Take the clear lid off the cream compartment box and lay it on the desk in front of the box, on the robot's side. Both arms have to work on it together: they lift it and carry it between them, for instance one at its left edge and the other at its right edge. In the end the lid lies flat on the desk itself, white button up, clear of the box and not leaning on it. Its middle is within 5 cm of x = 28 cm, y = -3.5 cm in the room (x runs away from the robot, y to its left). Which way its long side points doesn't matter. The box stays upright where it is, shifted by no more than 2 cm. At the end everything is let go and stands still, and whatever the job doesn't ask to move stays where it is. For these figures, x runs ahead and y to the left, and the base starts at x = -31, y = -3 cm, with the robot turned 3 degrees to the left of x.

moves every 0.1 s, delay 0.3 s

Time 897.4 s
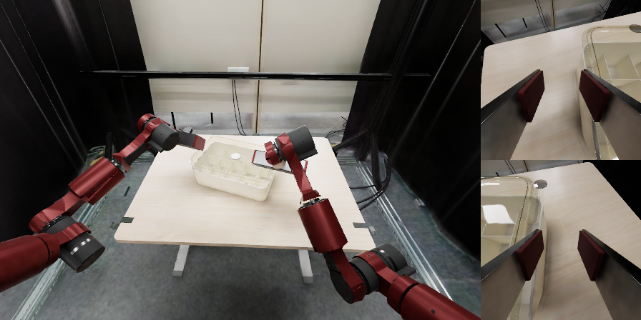C539 R537635404526572564594498465041e558621302 L453633436523571566594501466040e400606321 E500539

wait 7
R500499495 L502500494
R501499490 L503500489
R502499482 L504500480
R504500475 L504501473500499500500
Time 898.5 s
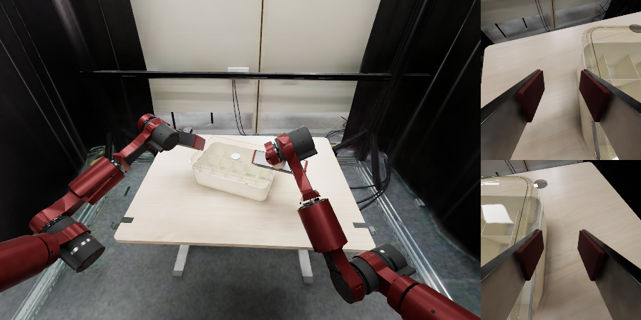C539 R537635404526572565594498465041e558621302 L453632435523571567594501466040e399607321 E500539

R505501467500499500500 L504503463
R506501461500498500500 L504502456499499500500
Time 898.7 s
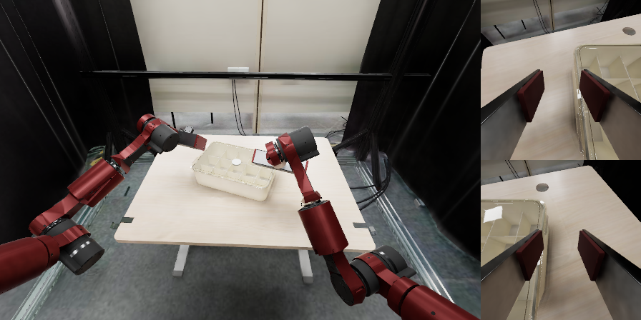C539 R537633402525571566594500465041e559623300 L456631432525570567594500465041e399609320 E500539

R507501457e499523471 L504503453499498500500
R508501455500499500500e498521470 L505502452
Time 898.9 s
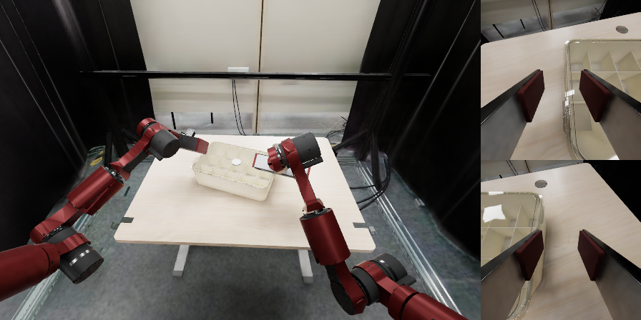C539 R537633394524571566594500466041e559627296 L458631423525570567594500466041e398615317 E500539

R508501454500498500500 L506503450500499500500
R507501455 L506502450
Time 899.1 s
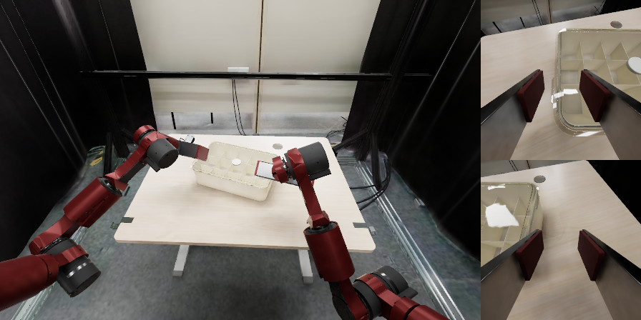C539 R539633388524571567594500467041e559631292 L459631416524570567594499467041e397619314 E500539

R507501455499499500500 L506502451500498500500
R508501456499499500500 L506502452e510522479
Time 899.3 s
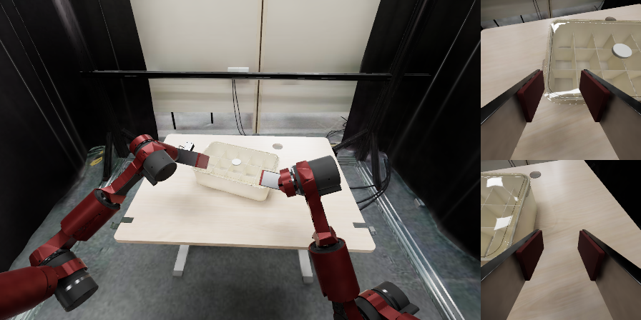C539 R540633375522571567595500469041e559637284 L460631403524570567595499468041e397625309 E500539

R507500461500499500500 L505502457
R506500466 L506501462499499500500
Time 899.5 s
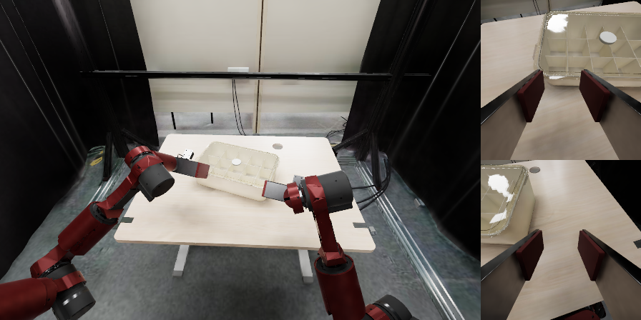C539 R541633368522571567595500469041e560639280 L461631395523570568595499469041e398629305 E500539

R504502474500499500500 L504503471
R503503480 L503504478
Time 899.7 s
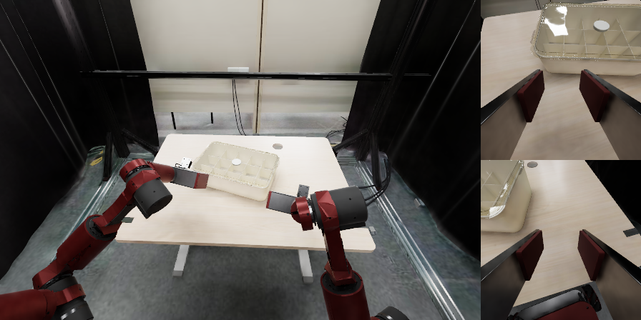C539 R543633359521571567595499470041e560642275 L461632386521570568595500470041e399633301 E500539

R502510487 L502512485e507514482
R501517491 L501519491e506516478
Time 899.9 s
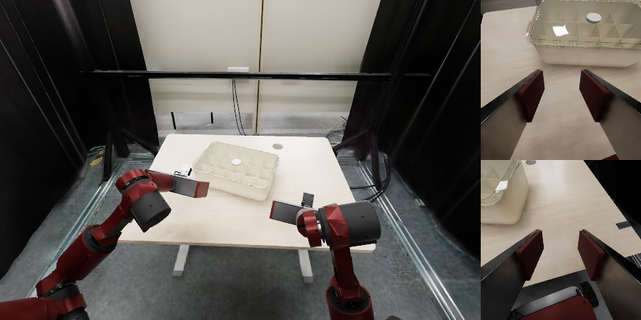C539 R544633352521571567596499471041e561645271 L463632377521571568596500471041e400636298 E500539

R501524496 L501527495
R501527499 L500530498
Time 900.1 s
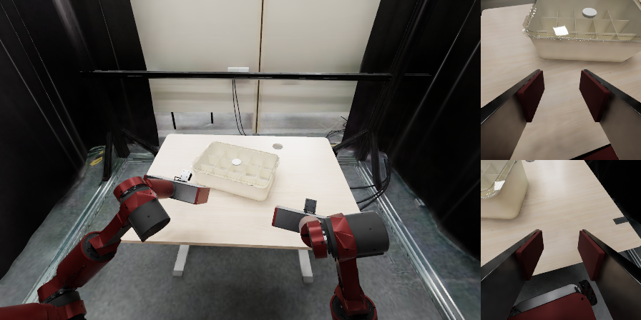C539 R545635348521571567596499471041e562647268 L463634374521571568596500471041e401639295 E500539

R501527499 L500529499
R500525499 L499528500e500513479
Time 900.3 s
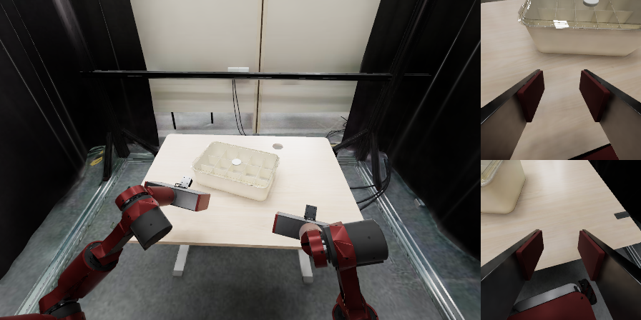C539 R545640347521571567596499471041e565649264 L464639373521571567596499471041e402642291 E500539

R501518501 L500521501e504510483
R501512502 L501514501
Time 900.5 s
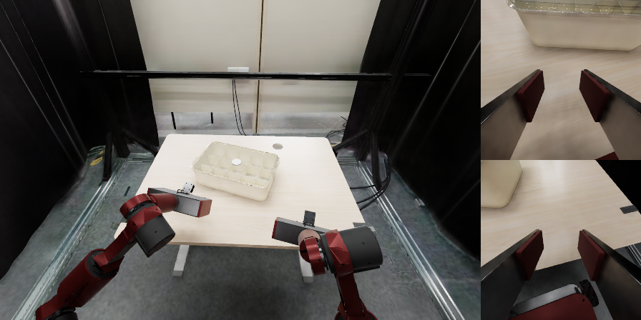C539 R545644347521571567596499471041e567650262 L464644372521571567596499471041e401644288 E500539

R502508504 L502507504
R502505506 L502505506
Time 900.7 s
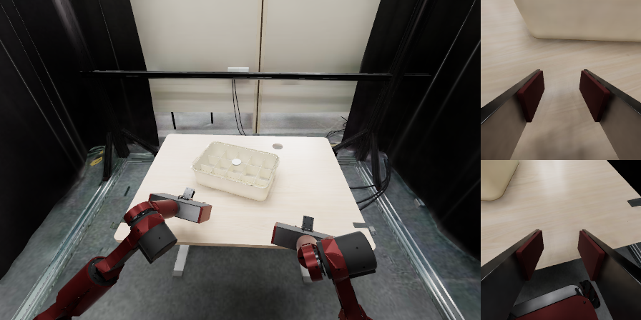C539 R546650347521571567596499471041e569652259 L463651372520572567596500471041e401647284 E500539

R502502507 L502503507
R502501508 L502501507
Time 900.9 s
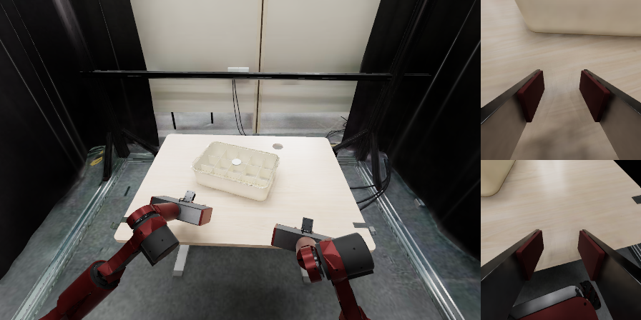C539 R546651348521571567596499471041e570653258 L463652373520571567596500471041e401647282 E500539

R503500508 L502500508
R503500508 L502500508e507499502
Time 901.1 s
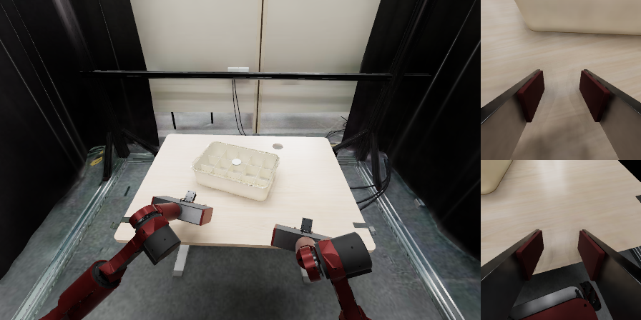C539 R546652349521572567596499471041e571653258 L464654375520571567596500471041e401647283 E500539

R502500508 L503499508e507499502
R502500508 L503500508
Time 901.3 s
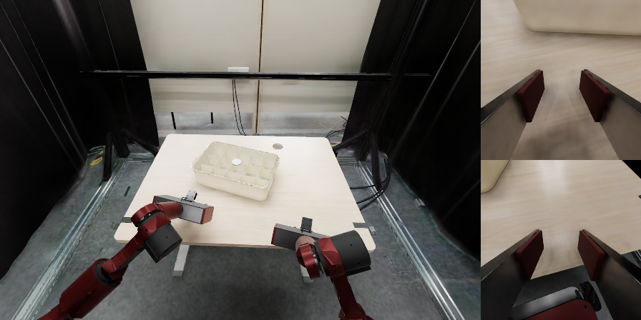C539 R546653350521572566596499471041e571653259 L464654376520571567596500471041e401647283 E500539

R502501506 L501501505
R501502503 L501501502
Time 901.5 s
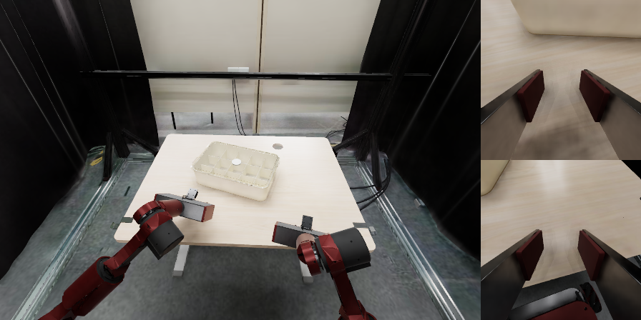C539 R547653352521572566596499471041e571652260 L464654378520571567596500471041e402647284 E500539

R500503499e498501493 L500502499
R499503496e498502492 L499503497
